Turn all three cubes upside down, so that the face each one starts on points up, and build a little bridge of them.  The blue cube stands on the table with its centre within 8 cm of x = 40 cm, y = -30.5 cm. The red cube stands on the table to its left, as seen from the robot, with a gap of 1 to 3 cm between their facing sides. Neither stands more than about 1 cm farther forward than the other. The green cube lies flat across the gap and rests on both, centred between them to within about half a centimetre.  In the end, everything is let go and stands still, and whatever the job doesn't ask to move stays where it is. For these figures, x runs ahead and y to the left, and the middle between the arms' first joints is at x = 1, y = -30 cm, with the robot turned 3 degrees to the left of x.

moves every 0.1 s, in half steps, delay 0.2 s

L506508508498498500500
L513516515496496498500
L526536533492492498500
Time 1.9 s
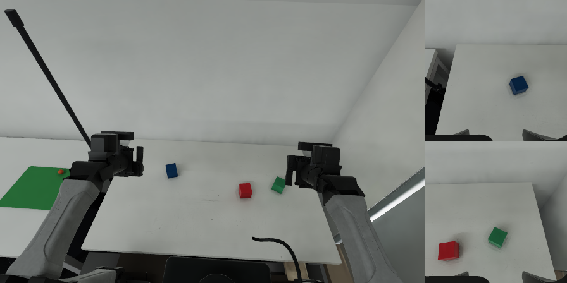C546 R580655352502565576600501496074 L431655363501566575600503496074

L538554546486488497500
L534550544488486497500
L532550546490484497500
L533546550492482496500
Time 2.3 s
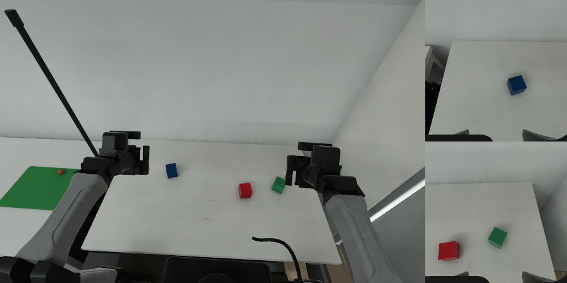C546 R580655352502565576600501496074 L436661367500570571600502497074

L533542550494482496500
L537550552492482494500
L537556550490482495500
L537554550490482497500
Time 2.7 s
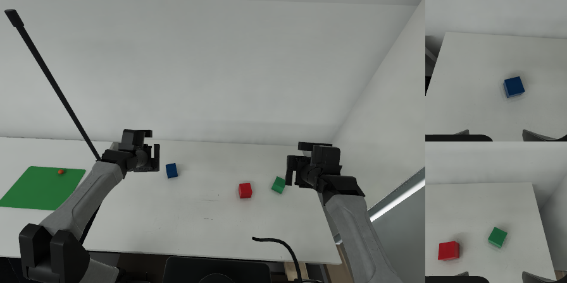C546 R580655352502565576600501496074 L441669374497574567600502503074

L537562548490484497500
L536568544490484497500
L534572542490484497500
L528558535494486496500
